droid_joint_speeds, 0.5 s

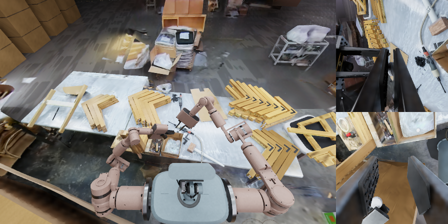R joints -11 99 57 -35 60 97 61, 525 16 464, -6 47 -88, -46 -79 -40, 31. L joints 35 77 -47 -105 -62 72 97, 470 68 484, 29 -80 -53, -13 51 -85, 4. Camera -103 62 1418, 64 4 -77, 2 -100 -3

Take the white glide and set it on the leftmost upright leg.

[0.00, -0.01, 0.00, -0.03, 0.00, 0.01, 0.01, 0.61, -0.02, 0.00, -0.01, -0.01, 0.00, 0.02, -0.03, 0.99]
